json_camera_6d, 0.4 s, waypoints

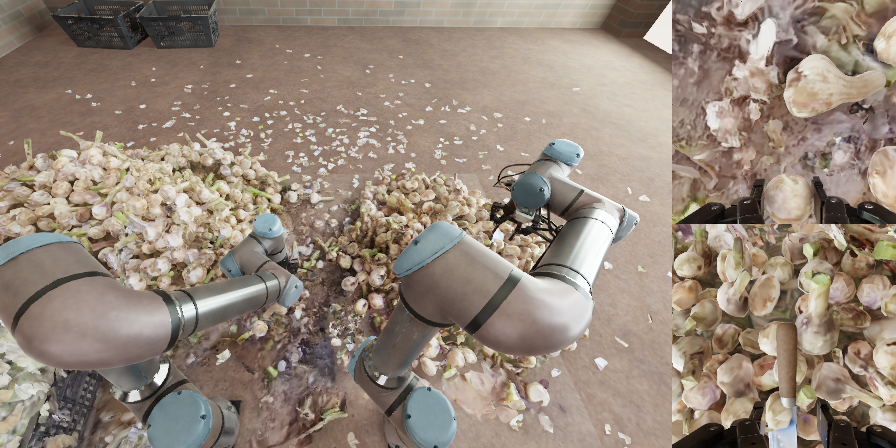R 524 27 919, -2 63 78, -83 -44 34, 45. L -191 197 1031, -2 63 78, -94 26 -23, 41. Camera 964, 1 -63 -78
{"right": {"position": [0.524, 0.027, 0.919], "rotation": [-0.561, 0.636, -0.530, -0.828, -0.443, 0.344], "gripper": 0.045}, "left": {"position": [-0.191, 0.197, 1.031], "rotation": [0.351, 0.731, -0.585, -0.936, 0.264, -0.232], "gripper": 0.041}}

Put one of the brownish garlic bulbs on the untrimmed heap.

{"right": {"position": [0.524, 0.027, 0.919], "rotation": [-0.561, 0.636, -0.530, -0.828, -0.443, 0.344], "gripper": 0.044}, "left": {"position": [-0.242, 0.039, 1.014], "rotation": [0.356, 0.781, -0.513, -0.934, 0.290, -0.208], "gripper": 0.000}}
